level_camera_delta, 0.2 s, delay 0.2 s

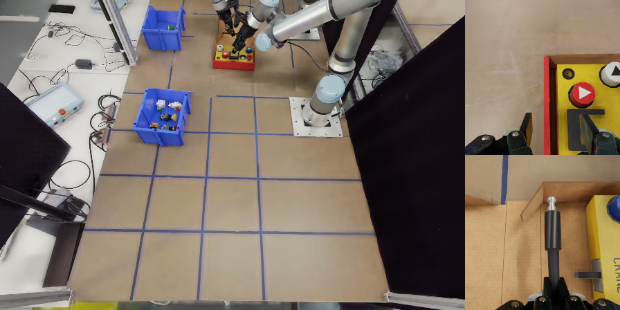R 34 937 1309, 39 92 -2, -4 -1 -100, 10. L 37 883 1111, -50 87 2, 5 1 100, 51. Camera 1020, 3 89 46, 100 -3 0

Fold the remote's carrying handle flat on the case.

R501531501500500500490 L500500500500500500499
